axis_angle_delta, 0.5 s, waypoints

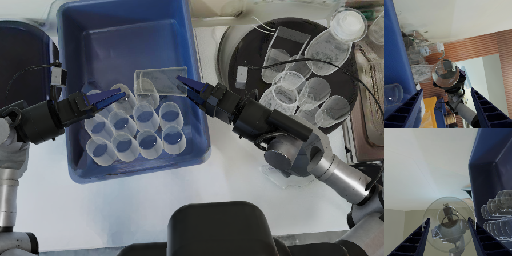R 449 17 269, 61 79 -2, -4 0 -100, 60. L 435 162 269, 35 -94 7, -18 1 98, 76. Camera 120 12 1269, 21 -1 -98, -7 -100 0

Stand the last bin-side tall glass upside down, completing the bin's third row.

right position: 0.0 0.0 0.2; rotation: -0.56 -0.63 -0.53 0.7; gripper: 1.9
left position: 0.0 0.0 0.1; rotation: -0.77 -0.61 0.21 0.2; gripper: 7.6
